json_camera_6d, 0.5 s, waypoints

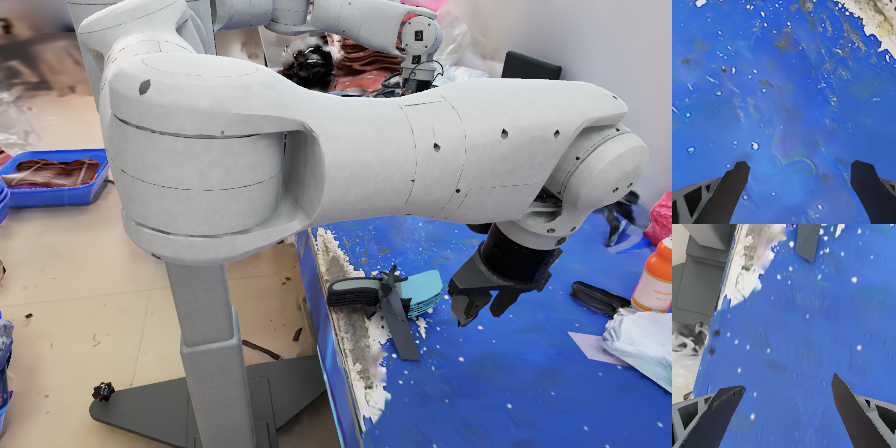R 182 115 596, -10 71 69, 90 -23 37, 55. L 175 -188 1163, -9 93 35, -91 -22 35, 61. Camera 683, 0 -84 -54
{"right": {"position": [0.182, 0.115, 0.596], "rotation": [-0.420, -0.662, 0.620, 0.902, -0.230, 0.365], "gripper": 0.055}, "left": {"position": [0.175, -0.188, 1.163], "rotation": [-0.408, 0.292, -0.865, -0.909, -0.219, 0.354], "gripper": 0.061}}

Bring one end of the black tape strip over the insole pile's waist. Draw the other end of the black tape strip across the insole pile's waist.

{"right": {"position": [0.181, 0.115, 0.596], "rotation": [-0.420, -0.662, 0.621, 0.902, -0.230, 0.365], "gripper": 0.056}, "left": {"position": [0.176, -0.188, 1.165], "rotation": [-0.397, 0.291, -0.870, -0.914, -0.215, 0.345], "gripper": 0.062}}
